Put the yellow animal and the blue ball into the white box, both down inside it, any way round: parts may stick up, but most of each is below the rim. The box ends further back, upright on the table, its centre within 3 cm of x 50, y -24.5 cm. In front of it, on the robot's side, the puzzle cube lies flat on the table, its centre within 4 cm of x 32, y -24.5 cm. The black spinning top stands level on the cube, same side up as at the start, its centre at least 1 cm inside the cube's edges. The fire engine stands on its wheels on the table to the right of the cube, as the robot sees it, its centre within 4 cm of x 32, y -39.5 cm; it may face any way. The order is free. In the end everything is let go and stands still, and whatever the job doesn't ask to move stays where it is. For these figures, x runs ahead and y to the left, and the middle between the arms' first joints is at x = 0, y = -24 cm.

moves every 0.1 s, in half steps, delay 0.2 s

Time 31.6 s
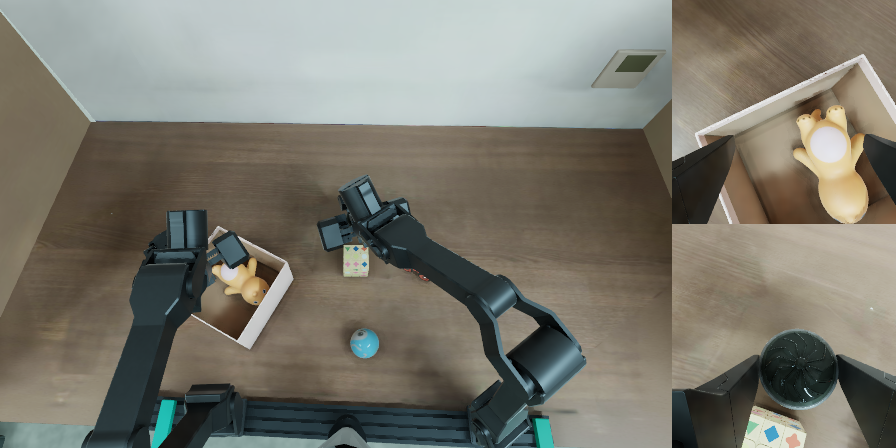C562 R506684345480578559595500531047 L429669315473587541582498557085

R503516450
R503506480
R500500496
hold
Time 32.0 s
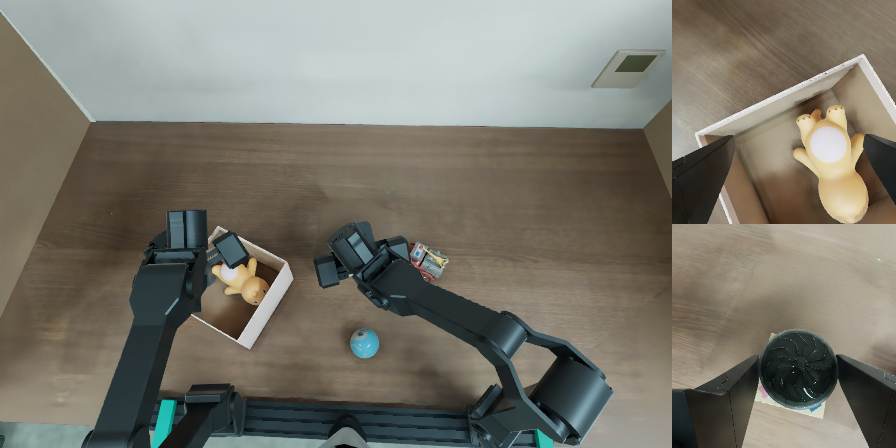C562 R505689330483577561596500527047 L429669315473587541582498557085

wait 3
R500504500
R500508500
R500510500500502500490
R500510500
R502510500
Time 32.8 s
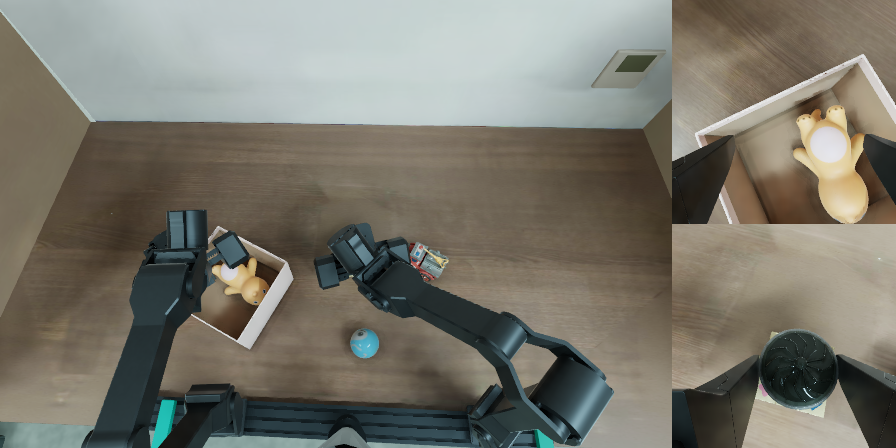C562 R505689330483577561596500527047 L429669315473587541582498557085

R502506500
R502504500
R500500500
hold
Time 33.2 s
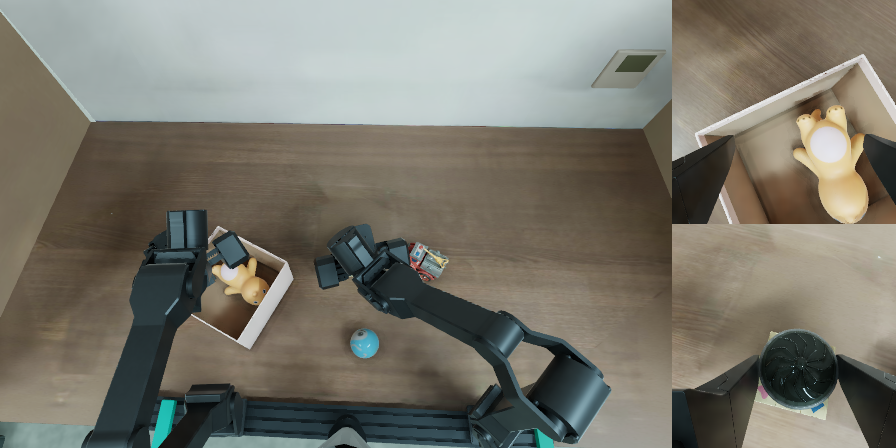C562 R505690331483577562597501526047 L429669315473587541582498557085

hold
hold
R500500500500500500540
R500500500500500500540
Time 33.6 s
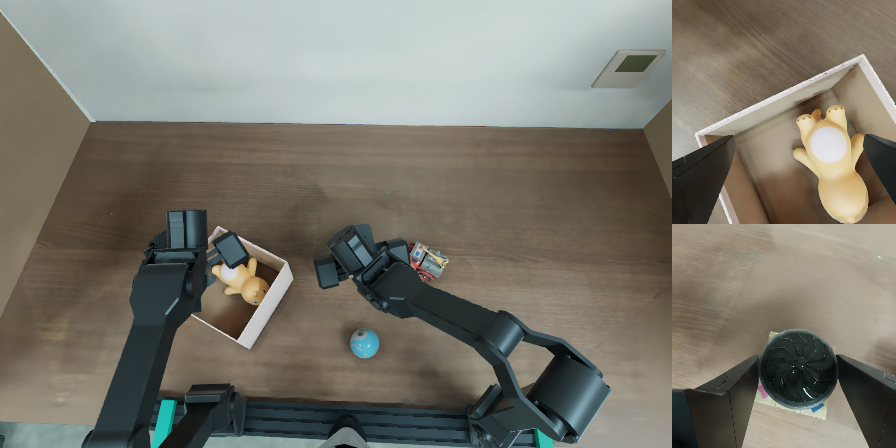C562 R505690331483577562597500526047 L429669315473587541582498557085

R508472495500502500536
R515446491500502500515
R544428495502504502500
R572428499502508502500
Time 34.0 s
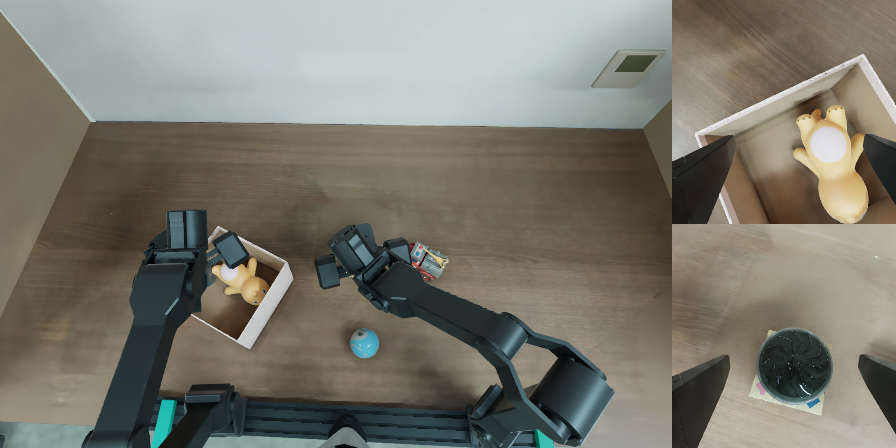C562 R507685330484577561597500525087 L429669315473587541582498557085

R588430502502510500500
R588434502502510500500
R588434504504510500500
R590434504504512500500
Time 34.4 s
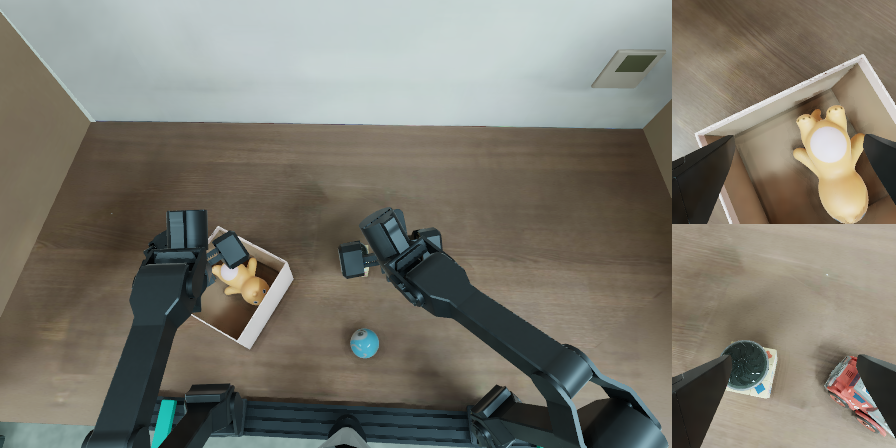C562 R520673330487577563598501519086 L429669315473587541582498557085

R590434504502512500500
R590436502502510500500
R582442503502508500500
R576446503502508500500
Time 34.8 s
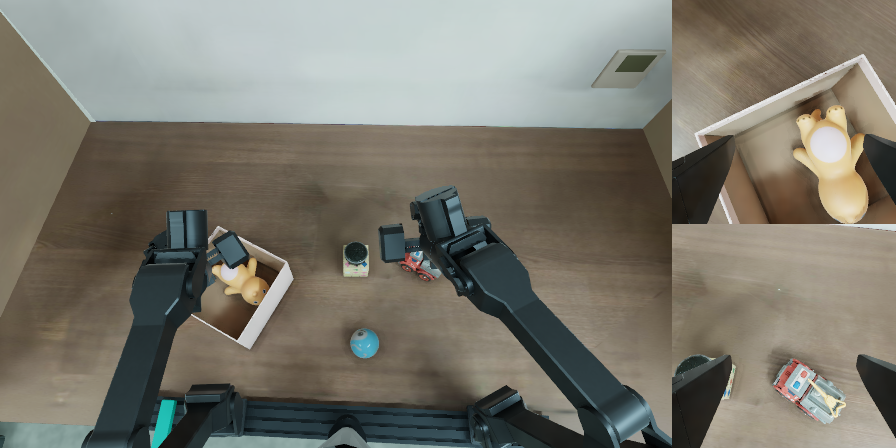C562 R539660331492576565599501511086 L429669315473587541582498557085

R542468501
R512486499
hold
hold
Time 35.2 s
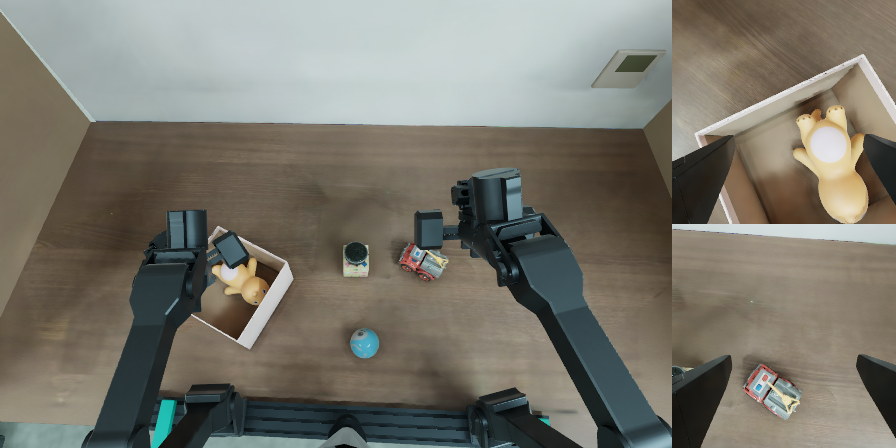C562 R551652332495575566600501507086 L429669315473587541582498557085

hold
L506502502498506500500
L528506506496522500500
L559510510496540500500
L589516510494560500500
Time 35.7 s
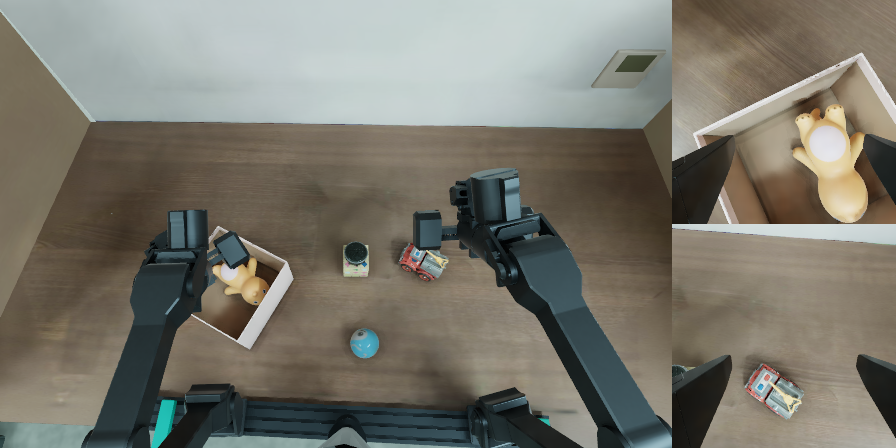C562 R550652332494575566600501507086 L430670315474587541584498555085

L615520504492578501500
L634522491492592501500
L645524474492600501500
L650522458494606500500
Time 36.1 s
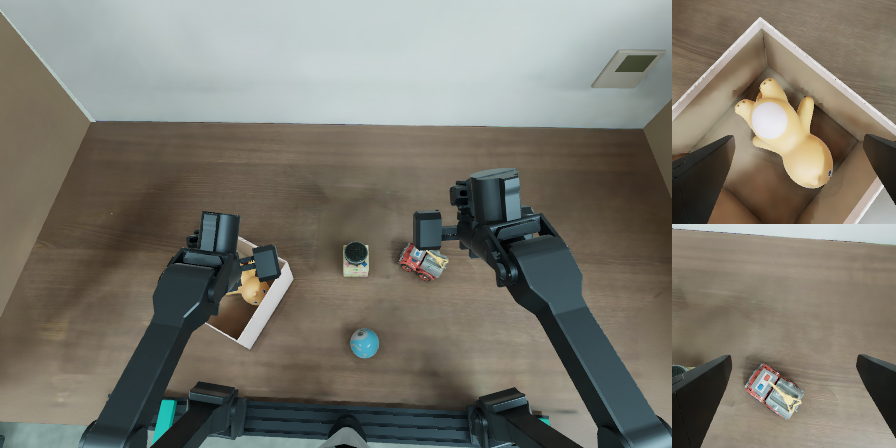C562 R550652332494575566600501507086 L448673317494589545599500513085

L646520440498608498500
L639518423502608498500
L624516412504604496500
L606514407504596496500
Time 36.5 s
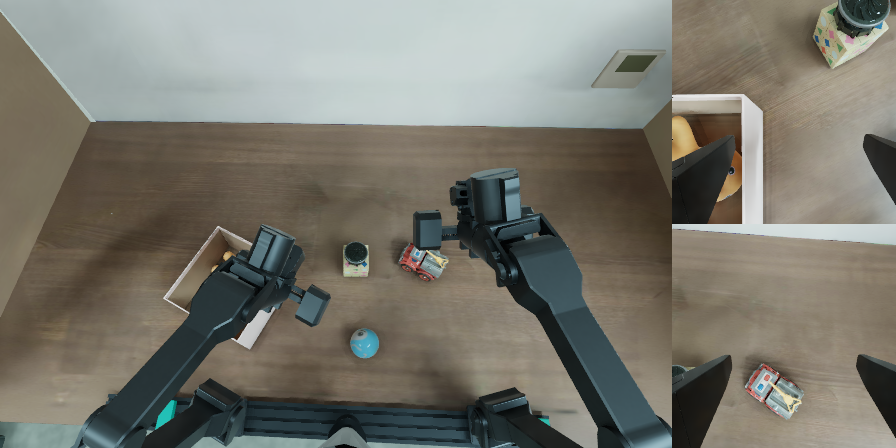C562 R550652332494575566600501507086 L481678306529590531576498435085

L584510410504584494500
L563506420504570494500
L544504437504552496500
L523502460502532498500
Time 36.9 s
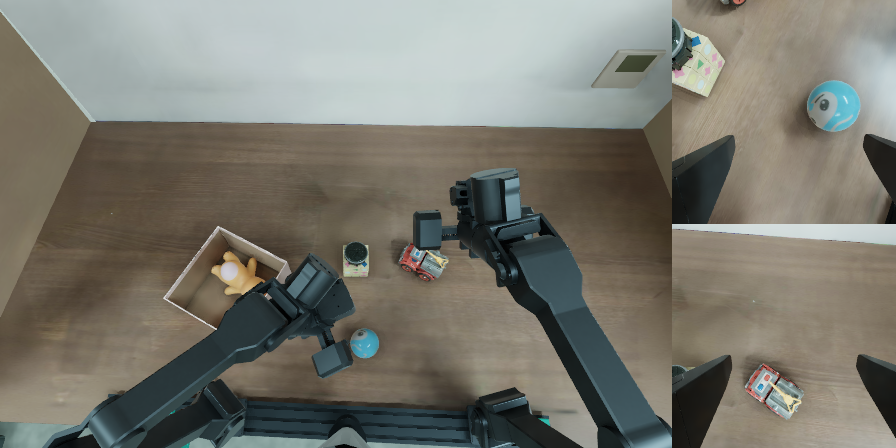C562 R550652332494575566600501507086 L498680291545589513531498405085

L507502484500512500500
hold
hold
hold
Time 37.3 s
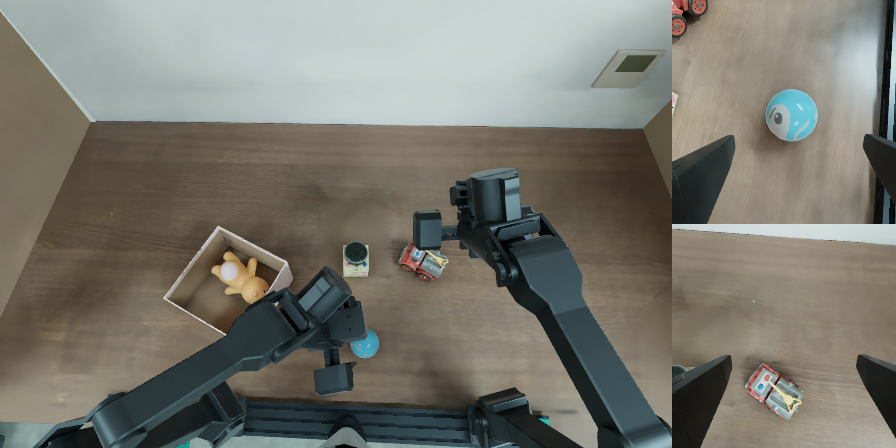C562 R550652332494575566600501507086 L502680284548588504512498401085

hold
L506510504
L518532507
L533558510
L539578509
L534584504
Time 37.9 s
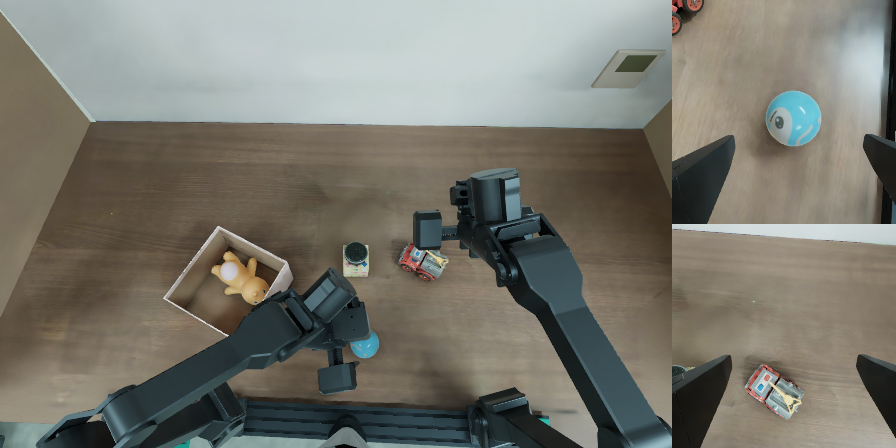C562 R550652332494575566600501507086 L505684285547588504511498401085

L526572500
L514546499
L506518498
hold
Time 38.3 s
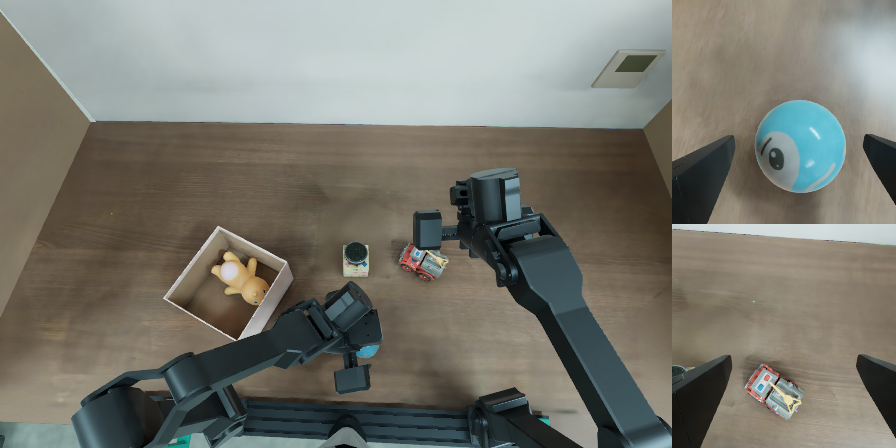C562 R550652332494575566600501507086 L510699285547588504511499401085

hold
hold
hold
hold
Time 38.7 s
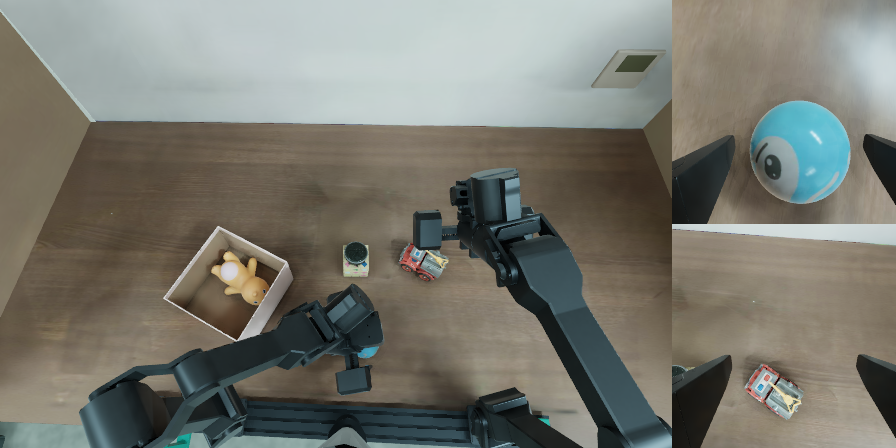C562 R550652332494575566600501507086 L511701285547588504511499401085

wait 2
L500500500500500498460
L500500500500500498460
L500500500500500500460
L500500500500500500460
L486474505500496502460
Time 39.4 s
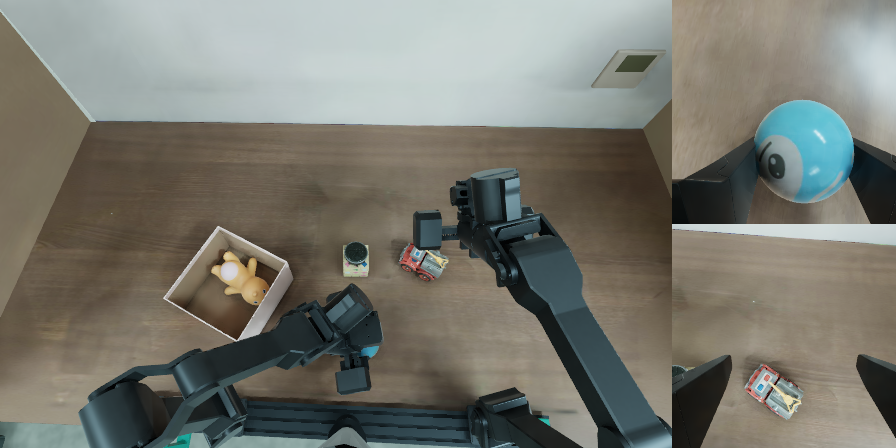C562 R550652332494575566600501507086 L511701285548588504512498401047

L470450508500490506460
L443432516499480510460
L419432517495472514490
L409430522495468516490
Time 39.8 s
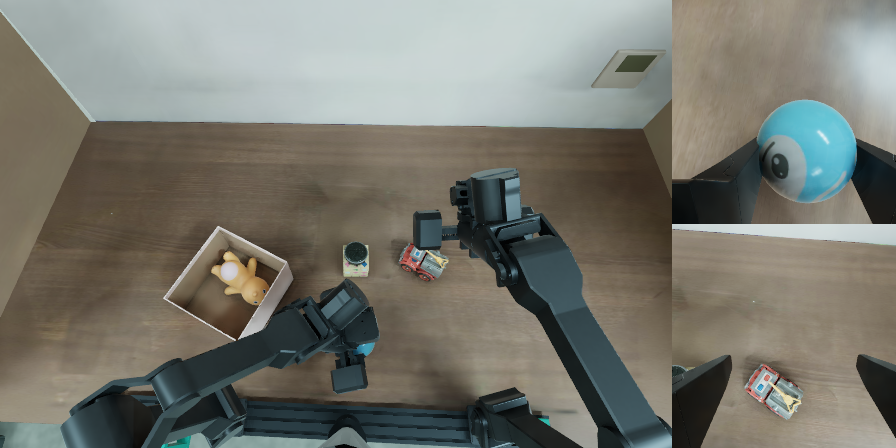C562 R550652332494575566600501507086 L507694286545589506516499401045

L409430520495470516490
L409430522493468516490
L409430520493468514490
L407430520491468515490
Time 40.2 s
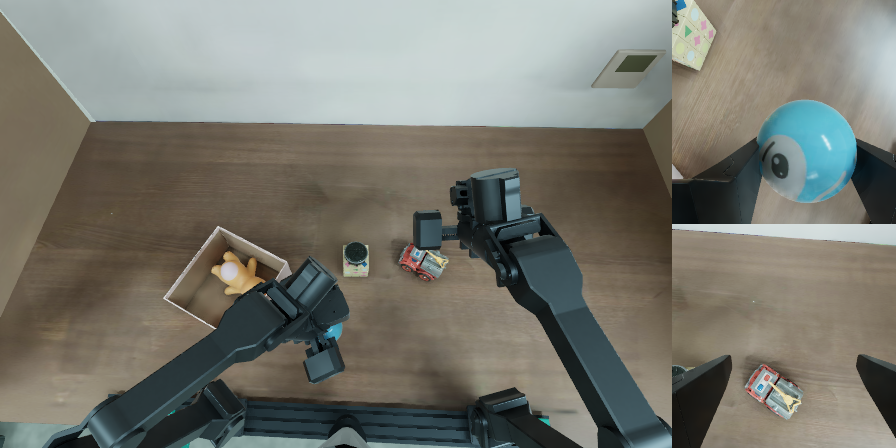C562 R550652332494575566600501507086 L489680291533594511538498407045

L407430520491470515490
L417436518491472515490
L425442515491474513490
L456468509494486506490
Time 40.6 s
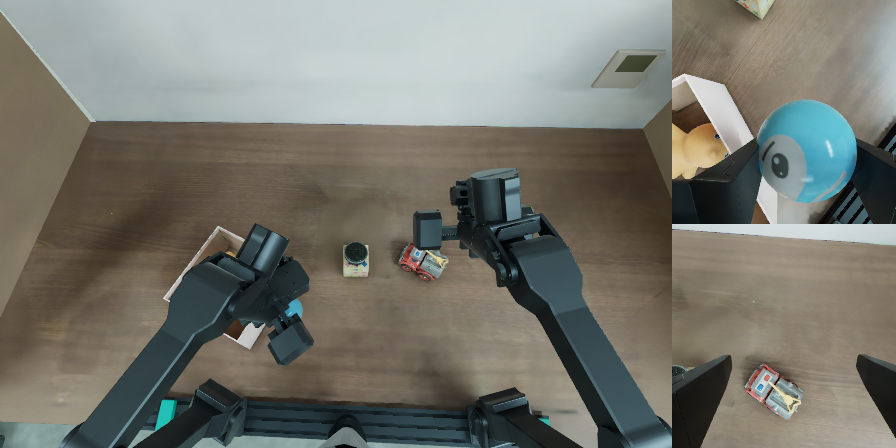C562 R550652332494575566600501507086 L471665295521597512557498418045

L486490503
hold
hold
hold
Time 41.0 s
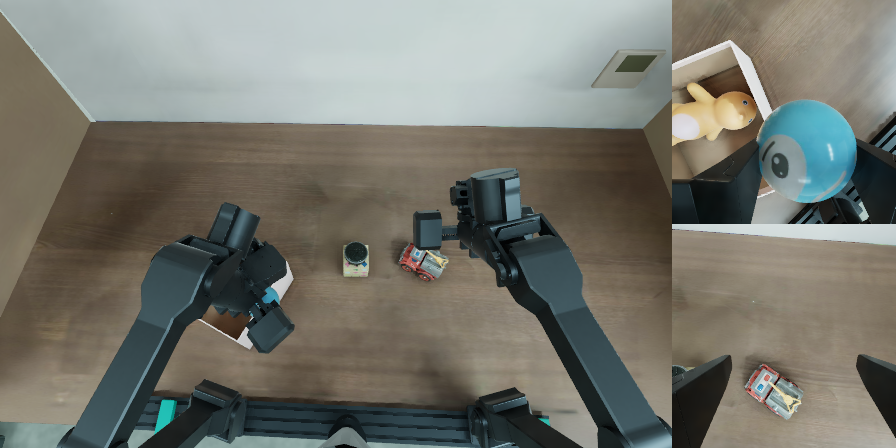C562 R550652332494575566600501507086 L464660296516598510564498423045

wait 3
L492504505500496502490
L473512518496488506490
L446522530493478511490
L420532535491470513490
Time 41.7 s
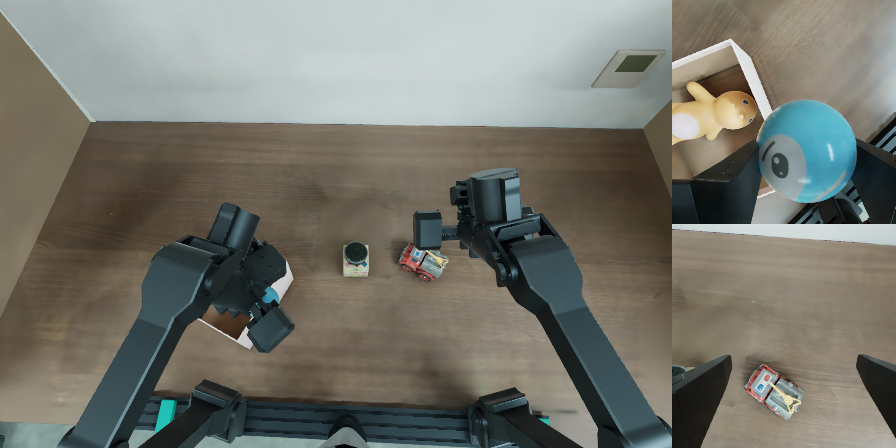C562 R550652332494575566600501507086 L462661298514598509567497425045

L406538530489468513490
L401540521485466513490
L406536510485468511490
L424530501486474507490
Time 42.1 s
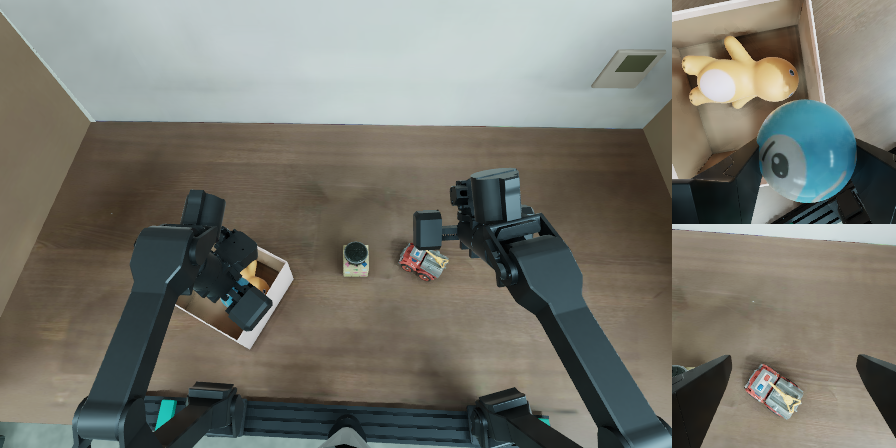C562 R550652332494575566600501507086 L447667303505600504580498440045

L452518497492484503490
L480506499498494502490
L496502500
hold
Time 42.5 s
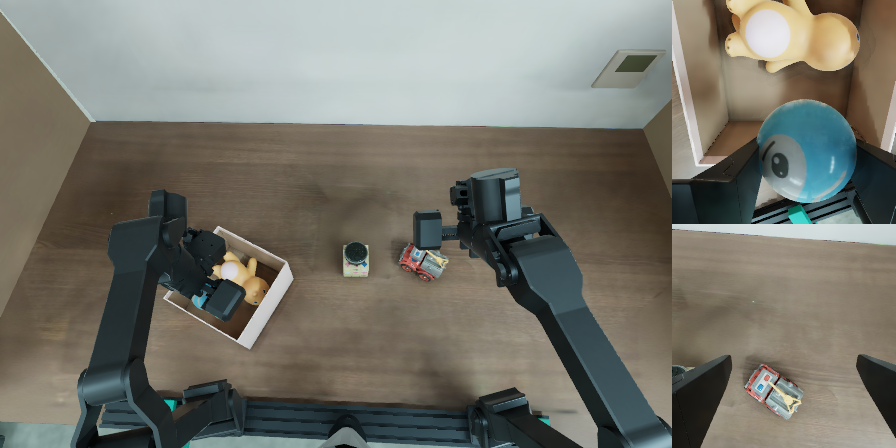C562 R550652332494575566600501507086 L434672303501600497588498453045

hold
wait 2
L498510502
L497540508
L497576510
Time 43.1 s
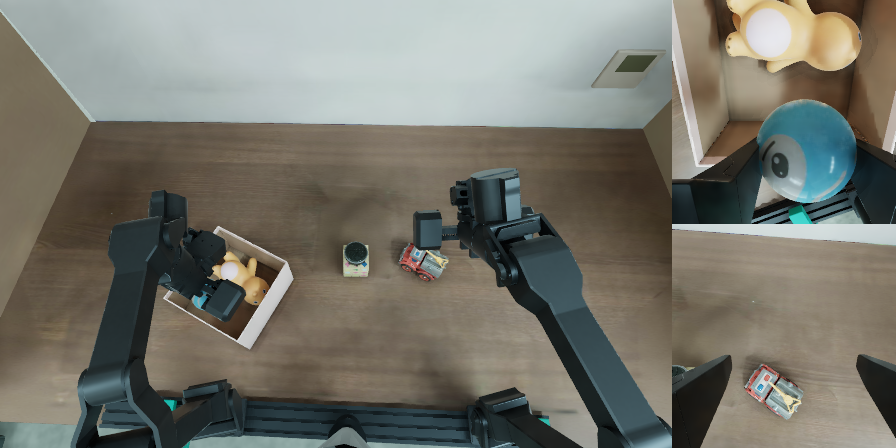C562 R550652332494575566600501507086 L434673303501600498588498453045

L497600508
L498604498
L499590490
L501558492
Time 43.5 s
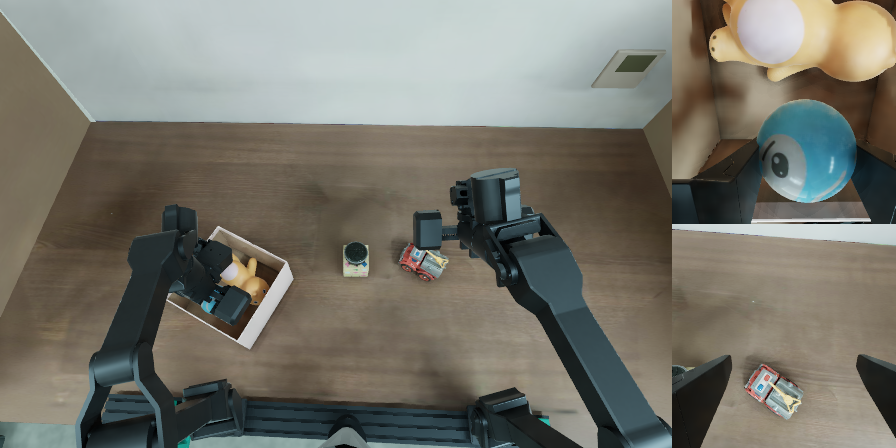C562 R550652332494575566600501507086 L433688304501600498588498453045

L500524496
L500506500
hold
hold
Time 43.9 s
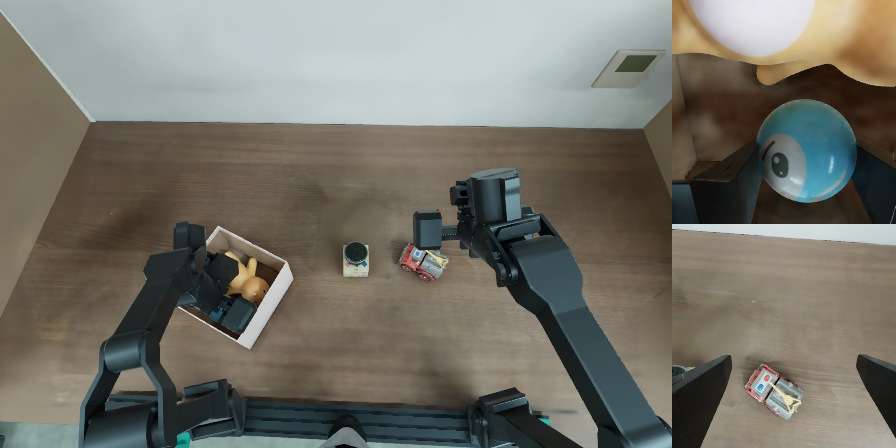C562 R550652332494575566600501507086 L433697303501600498588498453045

hold
L500500500498500498540
L500500500498500500540
L498472502502500500538
L498448502502500498517
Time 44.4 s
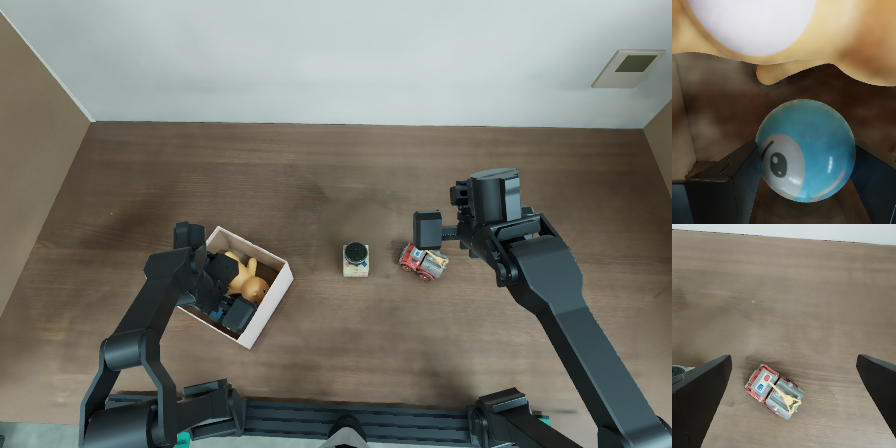C562 R550652332494575566600501507086 L433698303501600497588498453058

L487424515512502493500
L480414523517502491500
L474414530523500488500
L476424528521500489500
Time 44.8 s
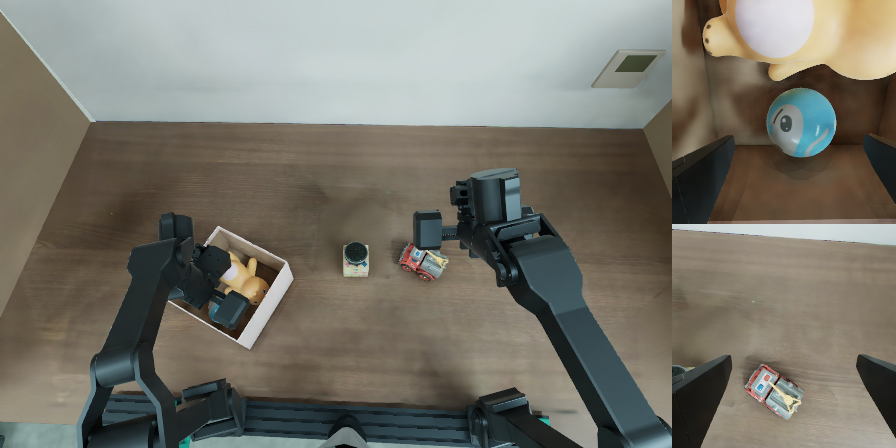C562 R550652332494575566600501507086 L431687305503600502588498453086

L487458515514502493500
L496486504
hold
hold
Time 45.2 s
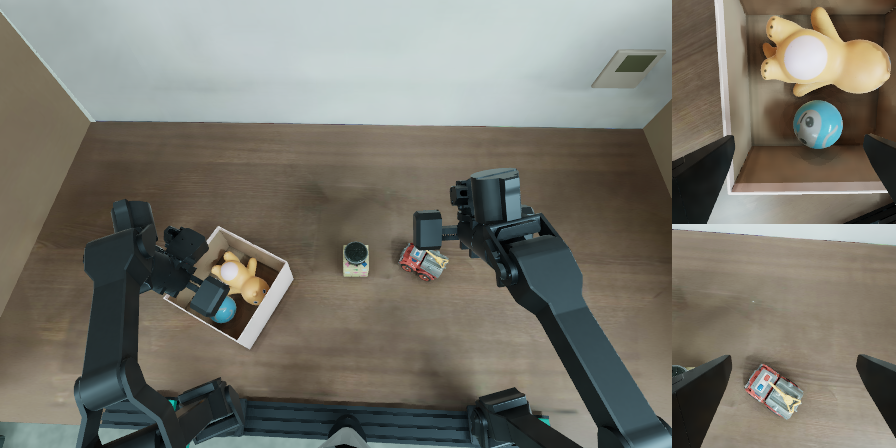C562 R550652332494575566600501507086 L428675309509599514588499452086

L482498525508500493500
L441496570523500486500
L423496581529500486500
L453498545518502493500
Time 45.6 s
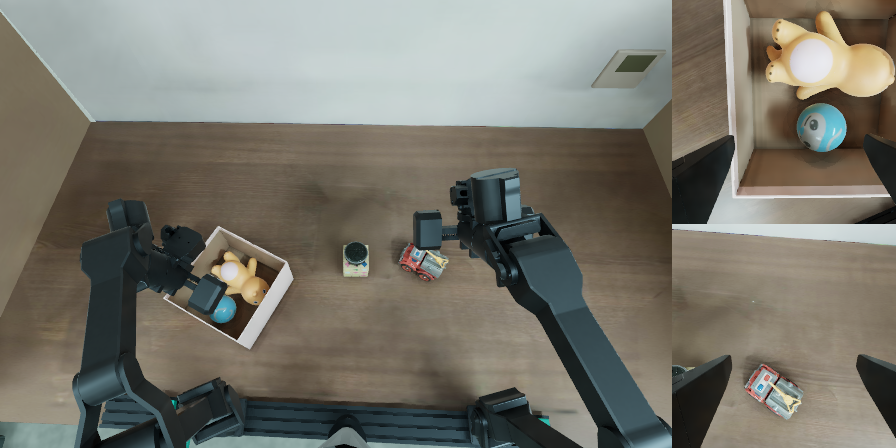C562 R550652332494575566600501507086 L423675315514597520588497453086

L489500511
hold
hold
hold
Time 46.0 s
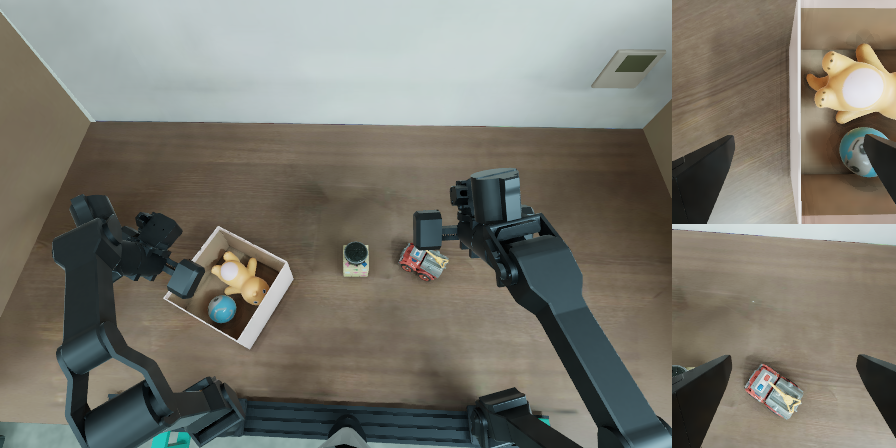C562 R550652332494575566600501507086 L417675320517595527588498452086

hold
L503514508
L510546523
L518576531
L518568525
L509532509
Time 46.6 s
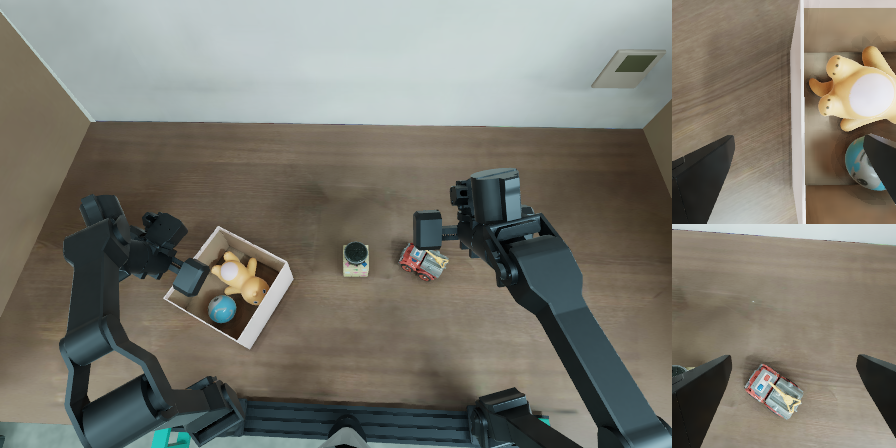C562 R550652332494575566600501507086 L418681323517595527587498451086

L502506500
hold
hold
hold
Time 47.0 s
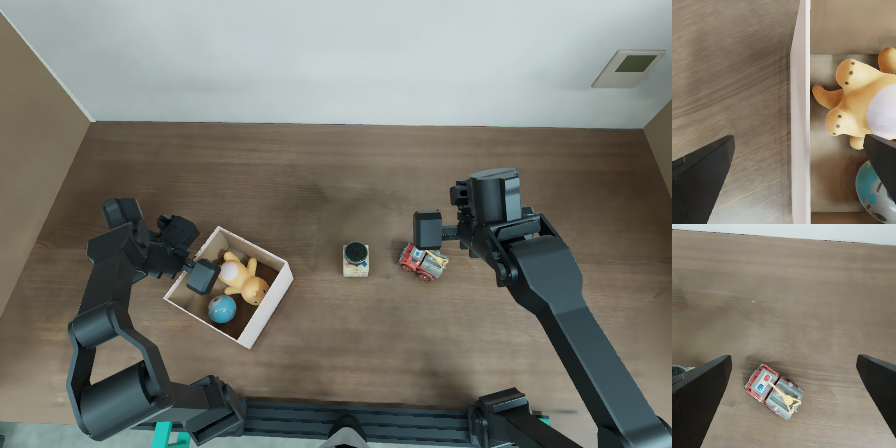C562 R550652332494575566600501507086 L420687325517595527588498452086

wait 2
L500502500500500500460
L500500500500500500460
L500500500500500500460
L500500500500500500460
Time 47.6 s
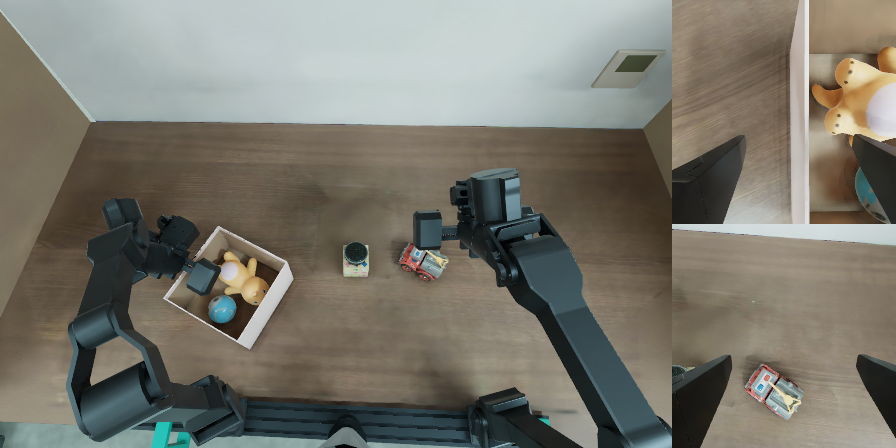C562 R550652332494575566600501507086 L420687325517595527588498452060

L500498500500500500472
L500500500500500500485
L502472506
L505444510500498500500
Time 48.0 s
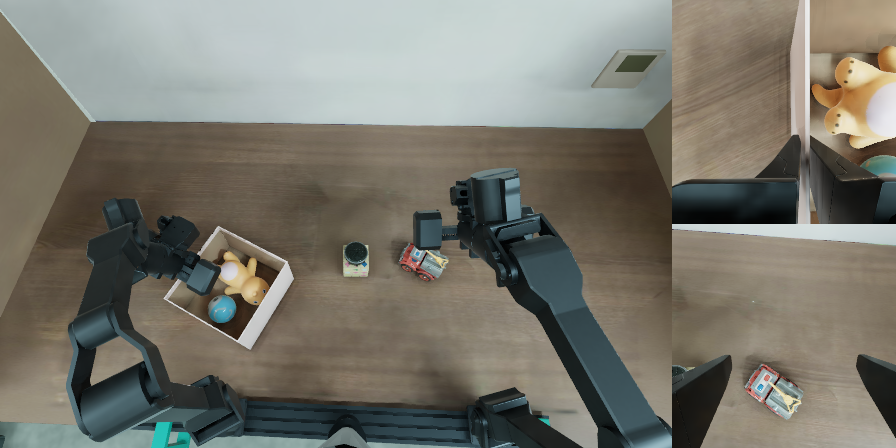C562 R550652332494575566600501507086 L420687325517595527588498452001

L517424539502490500500
L528422562502482498499
L535424578502480498499
L535432580502478498499
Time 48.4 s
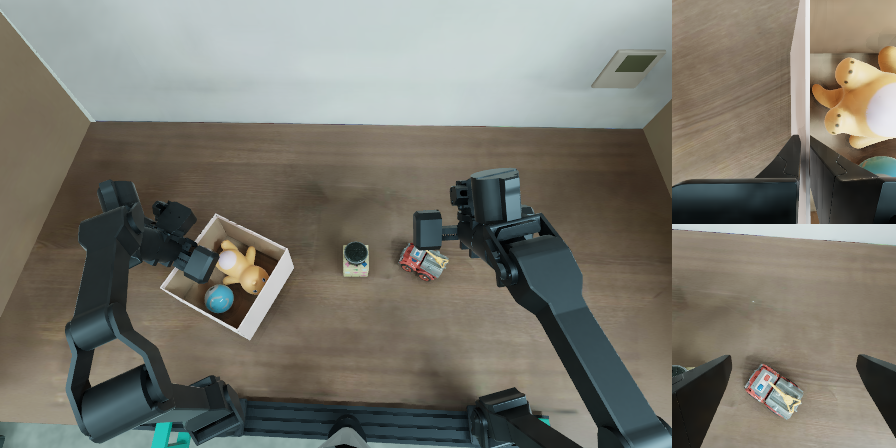C562 R550652332494575566600501507086 L422676330515595528589499455001

L535434582502478500499
L535432582500478498499
L533436574500480498499
L528442566500482498499
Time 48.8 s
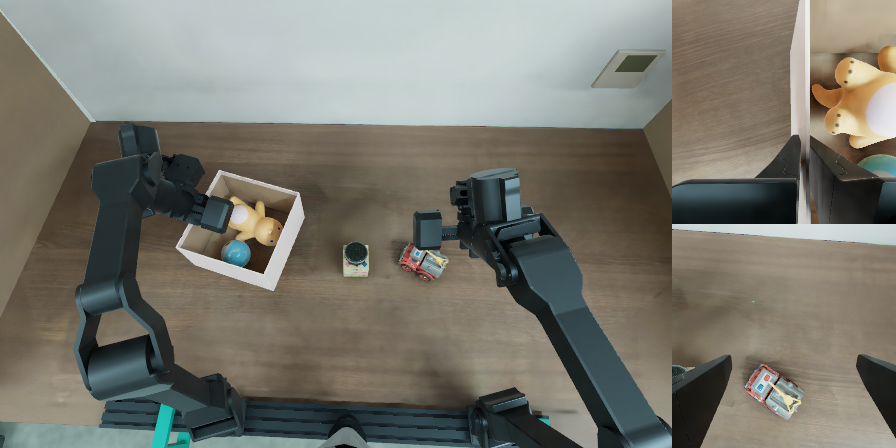C562 R550652332494575566600501507086 L430661349510595530596499470001

L516466537500490500499
L507488512
hold
hold
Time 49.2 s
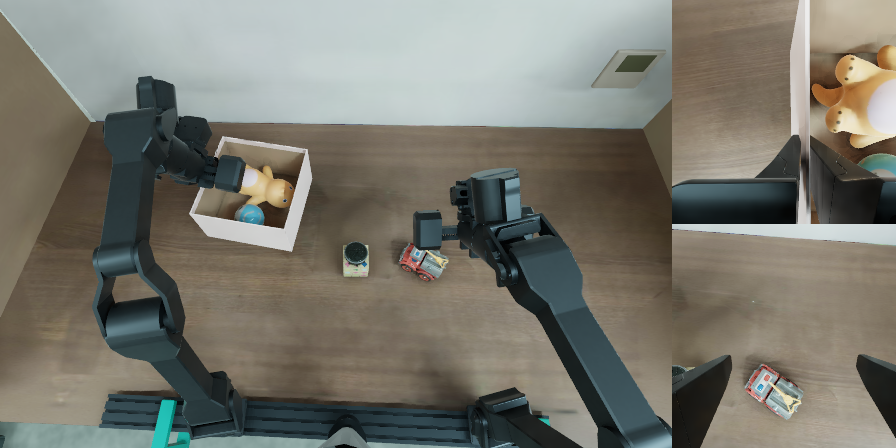C562 R550652332494575566600501507086 L433654357508595531598498479001

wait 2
L509506507
L534520526500496500499
L569540550498490498499
L604558563498486498499
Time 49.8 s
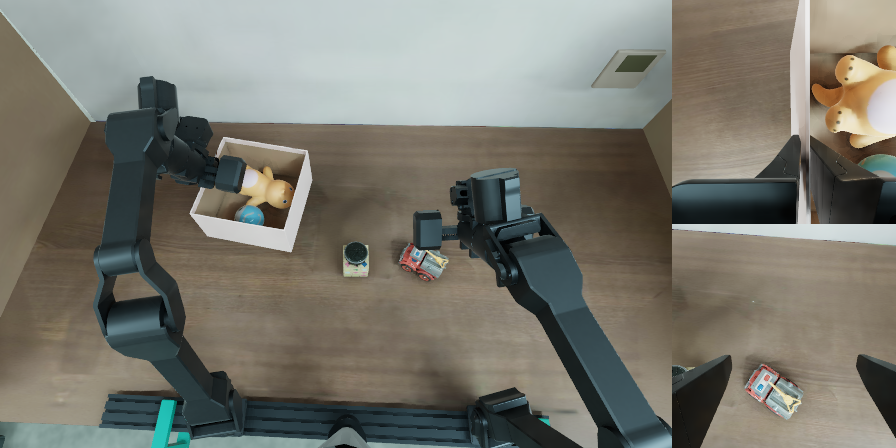C562 R550652332494575566600501507086 L435656359508595531598499479001

L633572567500484498499
L650580558500482498499
L655580546502482498499
L644572529504486498499
